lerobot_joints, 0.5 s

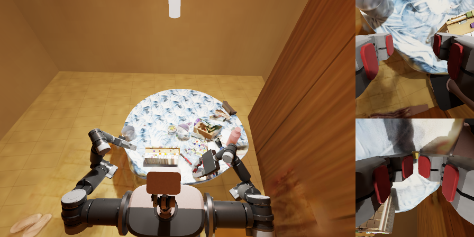R joints -67 84 -124 112 46 -105 -42, 345 -160 11, -5 50 -87, -99 -10 0, 13. L joints -140 -91 120 -121 -31 139 -35, 466 323 186, 35 -12 -93, -35 -94 -1, 79. Camera -126 -46 1246, 63 1 -77, 2 -100 0
{"right_j1.pos": -66.5, "right_j2.pos": 83.9, "right_j3.pos": -124.2, "right_j4.pos": 111.9, "right_j5.pos": 46.1, "right_j6.pos": -105.4, "right_j7.pos": -42.4, "right_grip.pos": 12, "left_j1.pos": -140.2, "left_j2.pos": -91.2, "left_j3.pos": 119.6, "left_j4.pos": -120.7, "left_j5.pos": -31.2, "left_j6.pos": 139.5, "left_j7.pos": -35.2, "left_grip.pos": 74}

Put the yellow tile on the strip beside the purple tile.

{"right_j1.pos": -64.6, "right_j2.pos": 84.0, "right_j3.pos": -123.3, "right_j4.pos": 113.2, "right_j5.pos": 48.2, "right_j6.pos": -107.7, "right_j7.pos": -40.7, "right_grip.pos": 12, "left_j1.pos": -140.2, "left_j2.pos": -91.2, "left_j3.pos": 119.6, "left_j4.pos": -120.7, "left_j5.pos": -31.2, "left_j6.pos": 139.5, "left_j7.pos": -35.2, "left_grip.pos": 74}
